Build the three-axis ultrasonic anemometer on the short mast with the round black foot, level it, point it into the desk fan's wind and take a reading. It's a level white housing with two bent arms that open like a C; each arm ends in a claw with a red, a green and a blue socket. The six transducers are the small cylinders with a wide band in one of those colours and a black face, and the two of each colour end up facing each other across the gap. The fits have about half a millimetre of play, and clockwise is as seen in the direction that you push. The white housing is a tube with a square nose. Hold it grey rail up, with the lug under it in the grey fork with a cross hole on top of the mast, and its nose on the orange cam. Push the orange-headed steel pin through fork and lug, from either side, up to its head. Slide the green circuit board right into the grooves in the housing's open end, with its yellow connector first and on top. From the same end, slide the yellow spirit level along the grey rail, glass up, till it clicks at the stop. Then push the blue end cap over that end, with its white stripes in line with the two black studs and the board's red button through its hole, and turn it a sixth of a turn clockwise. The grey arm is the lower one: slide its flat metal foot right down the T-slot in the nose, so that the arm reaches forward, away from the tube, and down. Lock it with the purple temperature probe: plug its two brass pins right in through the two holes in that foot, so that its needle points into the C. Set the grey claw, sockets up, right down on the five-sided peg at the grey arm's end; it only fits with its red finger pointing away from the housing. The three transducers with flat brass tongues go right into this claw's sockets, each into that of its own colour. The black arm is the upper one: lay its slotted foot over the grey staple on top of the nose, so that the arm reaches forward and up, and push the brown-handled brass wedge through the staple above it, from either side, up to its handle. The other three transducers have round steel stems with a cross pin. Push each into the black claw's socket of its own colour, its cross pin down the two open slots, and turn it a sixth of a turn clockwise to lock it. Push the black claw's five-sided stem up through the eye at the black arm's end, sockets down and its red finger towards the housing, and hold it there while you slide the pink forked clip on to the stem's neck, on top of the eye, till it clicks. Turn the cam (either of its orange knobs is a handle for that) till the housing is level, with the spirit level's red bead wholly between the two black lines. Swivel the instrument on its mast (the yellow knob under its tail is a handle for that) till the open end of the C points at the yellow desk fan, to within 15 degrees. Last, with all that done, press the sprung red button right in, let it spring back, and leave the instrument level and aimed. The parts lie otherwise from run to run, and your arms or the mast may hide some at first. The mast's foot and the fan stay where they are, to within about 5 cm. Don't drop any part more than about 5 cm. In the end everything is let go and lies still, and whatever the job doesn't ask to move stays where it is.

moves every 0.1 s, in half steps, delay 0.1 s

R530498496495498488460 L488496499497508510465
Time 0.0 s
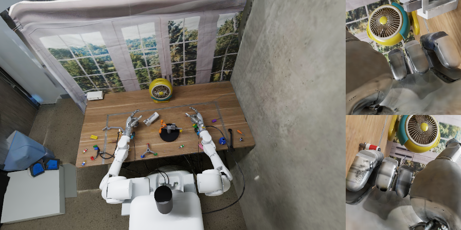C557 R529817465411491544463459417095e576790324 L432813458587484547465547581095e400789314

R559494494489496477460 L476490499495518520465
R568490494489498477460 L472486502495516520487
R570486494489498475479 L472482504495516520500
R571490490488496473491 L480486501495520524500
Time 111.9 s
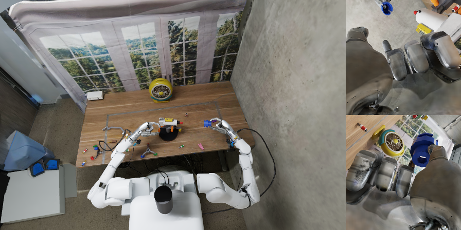C557 R565786417401512511488495401035e601773294 L474778402598509480521493598034e388785299

R453508521
R444516525
R430524526
R451514517
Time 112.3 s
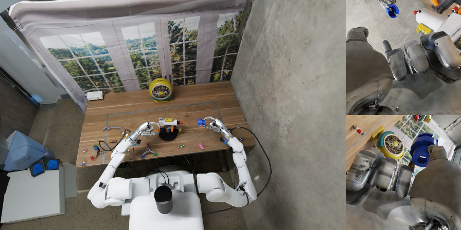C557 R554790422401512511488495401035e599776297 L474778402598509480521493598034e388785299

R453516515
R447522519
R433530520
R453518515
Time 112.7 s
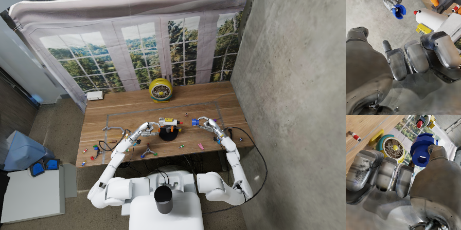C557 R544795425401512511488495401035e595780299 L474778402598509480521493598034e388785299

R455520513
R451530515
R441536514
R455524511
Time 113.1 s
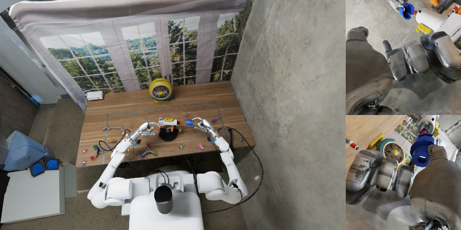C557 R534801427401512511488495401035e591785302 L474778402598509480521493598034e388785299

R461508510
R463500508
R464498506
R478496505
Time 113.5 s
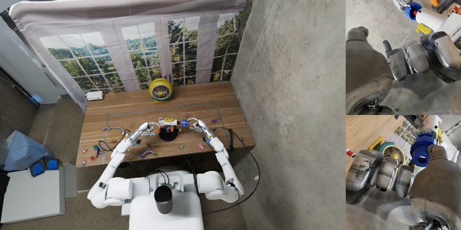C557 R526804429401511511488495401035e587787304 L474778402598509480521493598034e388785299

R484496505
R484498505
R482498503
R484498503
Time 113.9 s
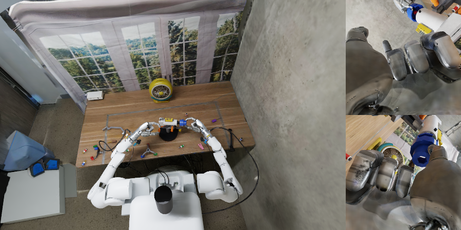C557 R522804429401511511489495401035e586788305 L474778402598509480521493598034e388785299

R486498503
R486498505
R486498503
R492498504
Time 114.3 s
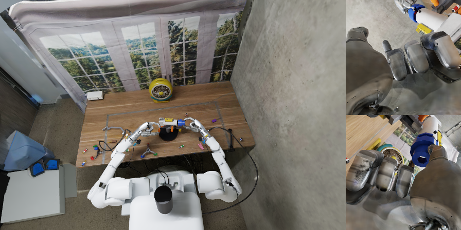C557 R519804429401511511489495401035e585789305 L474778402598509480521493598034e388785299

R496498502
hold
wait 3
R500500502502502500490
R500500500504502498490
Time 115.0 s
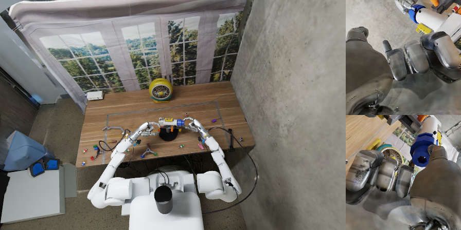C557 R519804430401511511488496401035e584789305 L474778402598509480521493598034e388785299

R498500500
R496500502
R494500502
R494502500
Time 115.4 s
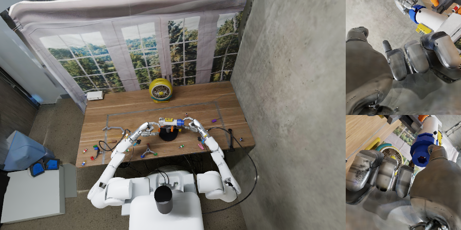C557 R518804430401511512488497401035e584789305 L474778402598509480521493598034e388785299

R496502500
R496500500
R496500502
R494500502
R494500502
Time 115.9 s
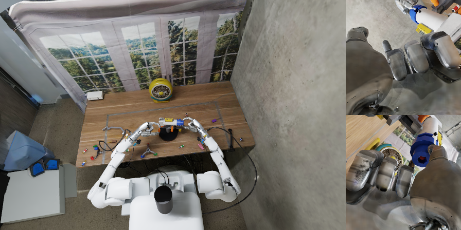C557 R517804430401511512488497401035e583790305 L474778402598509480521493598034e388785299

R496500500
R496500500
R494500500
R492502502
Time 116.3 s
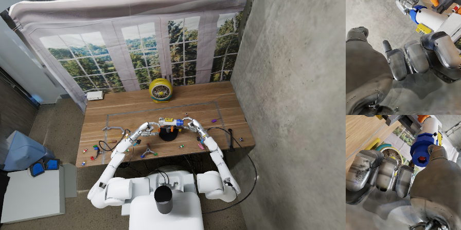C557 R516804430401511512488497401035e583790306 L474778402598509480521493598034e388785299

R492500502
R494500502
R494500502
R494500502
